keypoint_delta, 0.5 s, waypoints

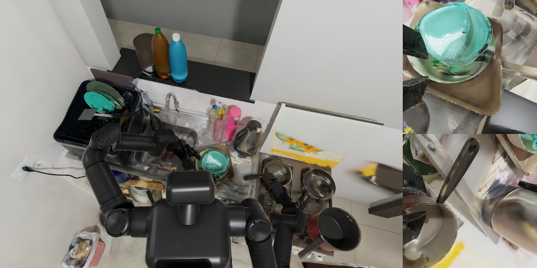R 423 1266 398, -10 68 73, 84 -33 42, 26. L -13 1194 498, 40 92 4, -83 38 -41, 29. Camera 1323, 1 87 49, 100 -2 0

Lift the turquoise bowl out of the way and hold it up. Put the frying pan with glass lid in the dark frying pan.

R526523452583434563605415511 L539480463534484453502499514
